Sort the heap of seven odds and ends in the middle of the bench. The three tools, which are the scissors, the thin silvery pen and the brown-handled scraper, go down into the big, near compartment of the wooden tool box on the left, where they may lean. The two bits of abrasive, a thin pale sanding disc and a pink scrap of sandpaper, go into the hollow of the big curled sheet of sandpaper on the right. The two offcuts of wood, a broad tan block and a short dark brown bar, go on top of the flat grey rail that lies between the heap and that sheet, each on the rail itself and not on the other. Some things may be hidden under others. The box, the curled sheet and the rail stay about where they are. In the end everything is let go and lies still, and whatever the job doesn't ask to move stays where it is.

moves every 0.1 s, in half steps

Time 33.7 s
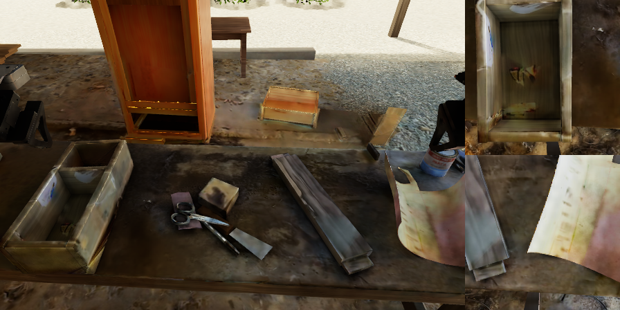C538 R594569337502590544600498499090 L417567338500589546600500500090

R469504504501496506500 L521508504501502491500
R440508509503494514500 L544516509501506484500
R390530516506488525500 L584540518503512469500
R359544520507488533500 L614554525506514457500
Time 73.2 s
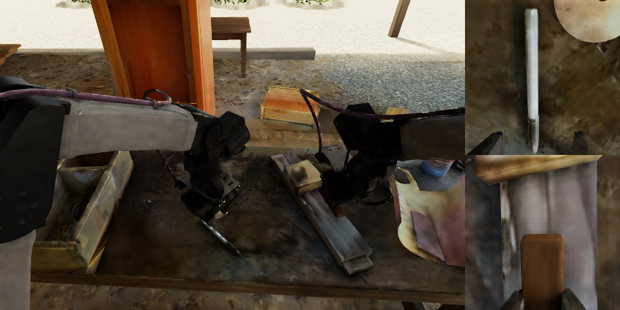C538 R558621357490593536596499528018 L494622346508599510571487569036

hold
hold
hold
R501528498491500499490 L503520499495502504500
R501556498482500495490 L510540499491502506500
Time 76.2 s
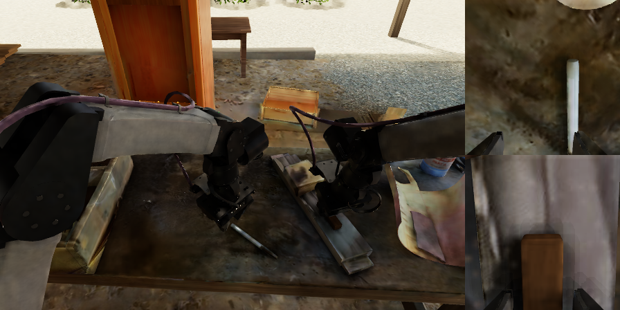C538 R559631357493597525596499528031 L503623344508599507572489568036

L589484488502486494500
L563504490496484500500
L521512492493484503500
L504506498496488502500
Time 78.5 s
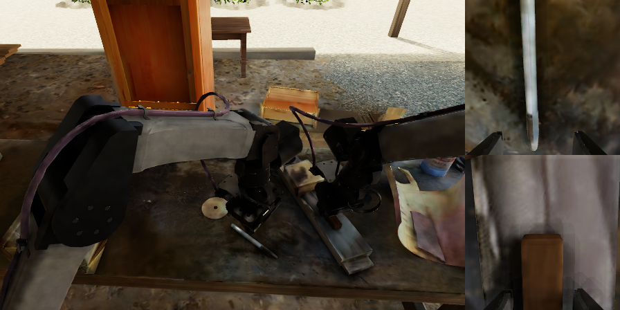C538 R559631357493597525596499528031 L515626343507600505568492573036

L497568498490500512500
L493556496491500511500
L497540498493500507500
L500526500
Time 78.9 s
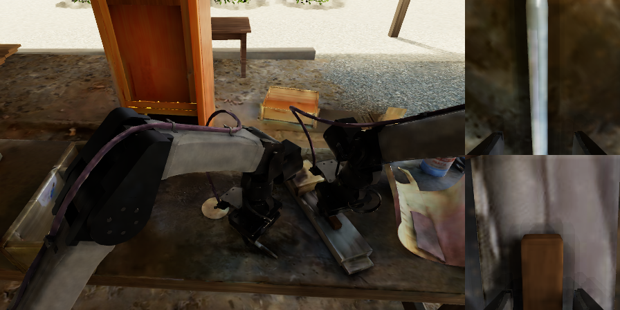C538 R559631357493597525596499528031 L515635342501600500568499573036

L500520500498500503500
L498514499
L500508500
hold
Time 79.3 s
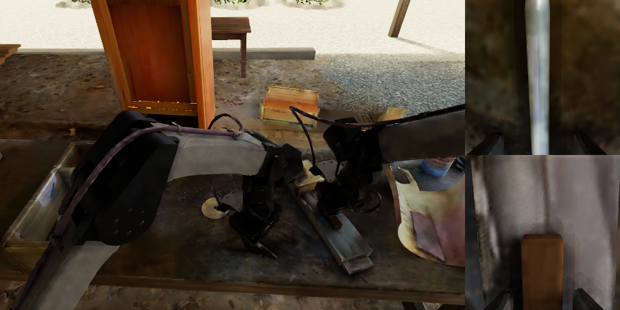C538 R559631357493597525596499528031 L514637342499600499568501573036

hold
hold
hold
hold
R500500500500500500540 L498502499499500502464
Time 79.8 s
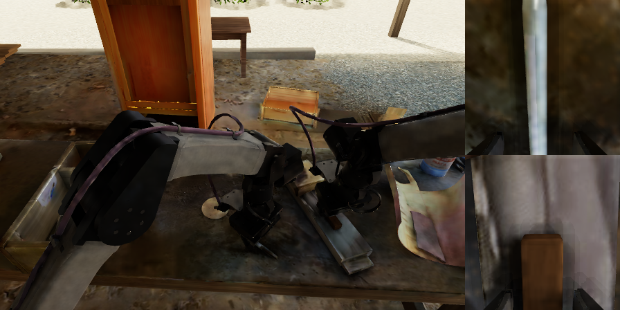C538 R559631357493597525596499528041 L515637342500600499568501573024

R500500500500500500540 L500502500500500500464
R500500500500500500538 L498502499499500502487
R500500500500500500519 L498502499499500502492
R500500500500500500509 L498502499499500502492
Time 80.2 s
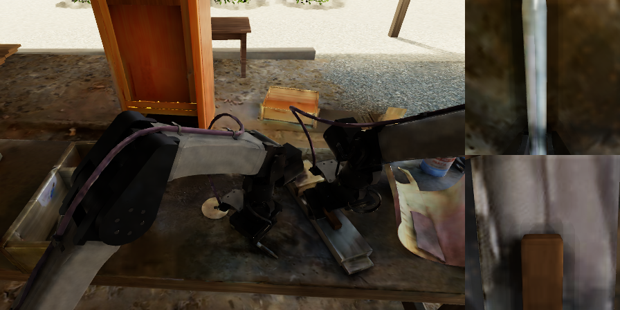C538 R559631357493597525596499528089 L515637342499600499568501573009

L498502499500500500492
L498448499503500495492
L498396499509500489492
R500452500510500504500 L500354500516500482492
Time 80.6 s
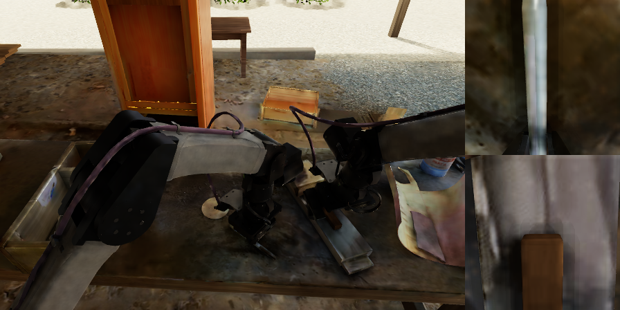C538 R559631357493597525596499528089 L514635342499600499568502573009

R499406502520500506500 L504316505524500473492
R482378505534500510500 L472308511524508477492
R465370514544500513500 L435326509519518488492
R417408518527506510500 L386362511515528502492
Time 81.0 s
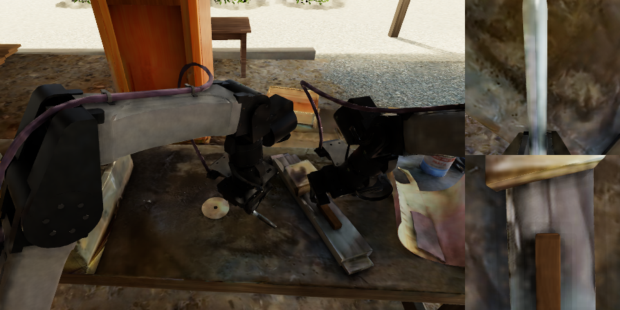C538 R556616358490592539596499527089 L510609344509599509570487571009

R376448520506512506500 L356386510512536510492
R347474528491518504500 L333422505511544516492
R347490528485524502500 L324450502512548519492
R361508521481528500500 L324474502512552519492
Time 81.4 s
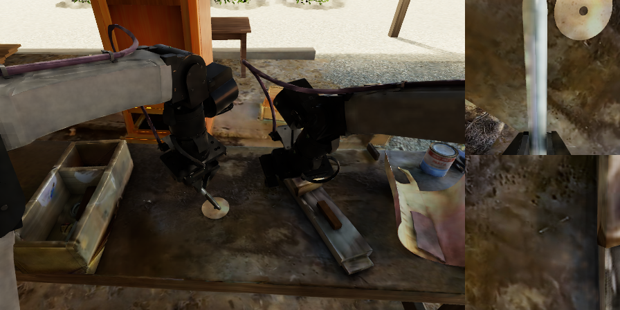C538 R529611363488592537597502526089 L483599346503599511580491560009

R367520512478530498500 L330482506514554516492
R370536510478530498500 L335484514517556513492
R370546510479528496500 L340482521520556513492
R391556504479526496500 L342486525522558514492
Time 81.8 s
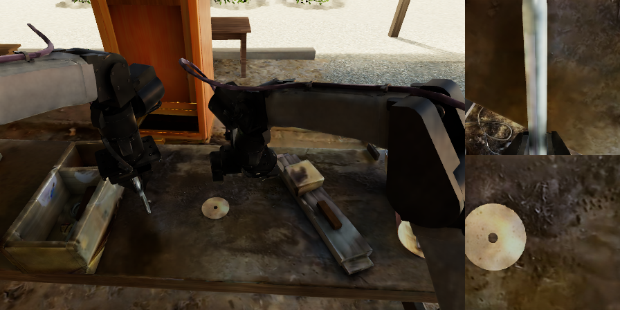C538 R504616368490595529599505515089 L453600346497599512590497544009

R408558503480524494500 L344490526522560514492
R441548496483520494500 L344500526521562516492
R464536494487516494500 L342504528523562517492
R490520486490510494500 L362506531524560515492
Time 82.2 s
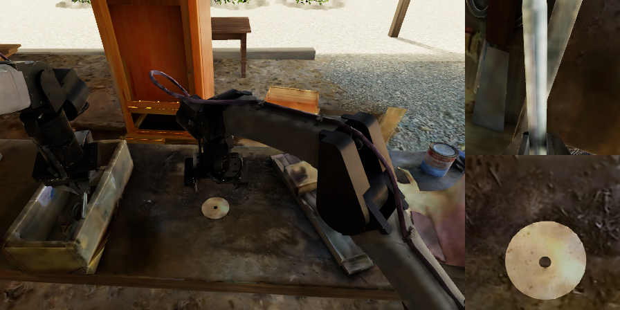C538 R492624370494597524600505507089 L424603347493599515596503527009

R501508487493506496500 L377506533525558513492
R503504488495504497500 L415500533524552511492
R501502491 L442498535523544508492
R499502494 L478492531520534506492
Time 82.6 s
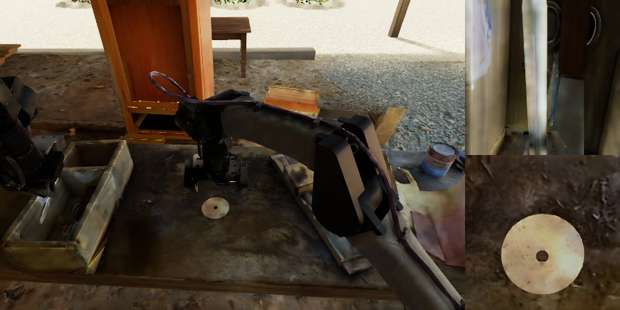C538 R492624368496598522600504504089 L407606348491597520599507510009

R498502496 L497490527518524502492
R498504496 L508490521514516500492
R498506496 L507490519513510499492
R498506496 L506490516511508498492
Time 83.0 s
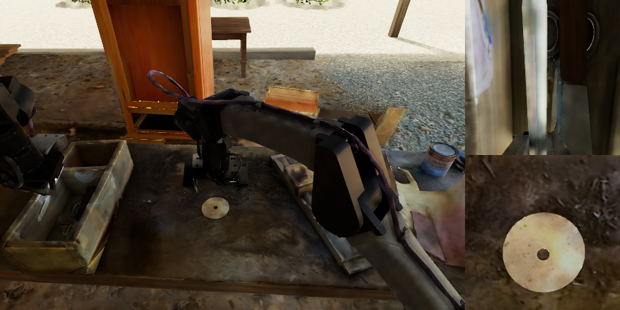C538 R492624368496598521600504504089 L407606350492597523600508504009

R498504499 L506490516511508498492
L506492513511506498492
L504492509508504498492
L502490504507500500492
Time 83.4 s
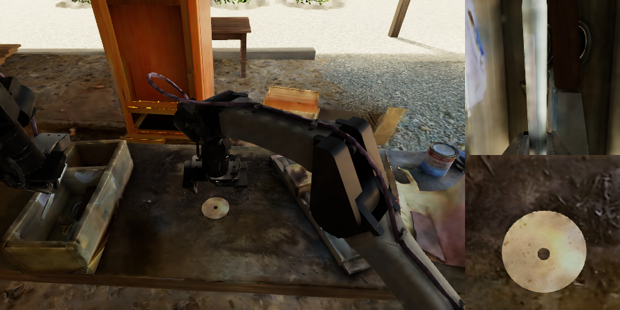C538 R492625368496598521600503504089 L408606351494597525600506501009

L499488502
L498490499
L498496499
hold
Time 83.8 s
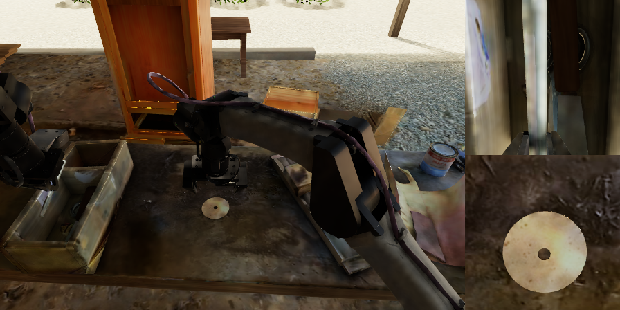C538 R492624368496598521600503504089 L408604352493596529600507501009

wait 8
R496518502499500497500 L499530497489500498492
R495538504498500496500 L499556497482500495492
R495552504494500494500 L500590496469500492492
R499560502493500493500 L500610496463500491492
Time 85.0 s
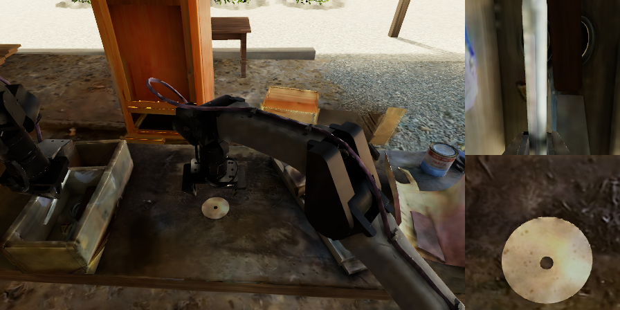C538 R491629369497598520600502504089 L408613351496598519600504501009

R501554503494500494500 L502608497465500492492
R502544501494500494500 L500596500469500492492
R501538503 L500568504477500495492
R501536503 L499546509485500498492
